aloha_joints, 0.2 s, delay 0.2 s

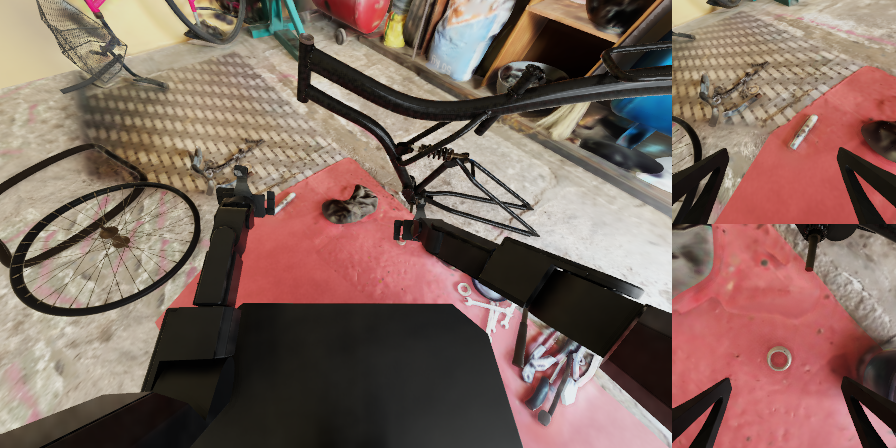R joints -29 26 64 -62 -67 -34 30, 567 -240 93, 39 -3 -92, -9 -100 0, 99. L joints 6 -8 1 86 -1 -1 -33, 611 275 264, 85 10 -51, 2 -99 -16, 99. Torso joints 327. Base. Camera 219 26 770, 49 0 -87, 0 -100 0
[0.104, -0.140, 0.019, 1.503, -0.018, -0.012, -0.584, 0.99, -0.505, 0.460, 1.117, -1.080, -1.166, -0.596, 0.529, 0.99, 0.327, 0.000, 0.000, 0.000]

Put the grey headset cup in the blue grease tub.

[0.104, -0.140, 0.019, 1.503, -0.018, -0.012, -0.584, 0.99, -0.505, 0.440, 1.117, -1.005, -1.166, -0.544, 0.463, 0.65, 0.327, 0.000, 0.000, 0.000]
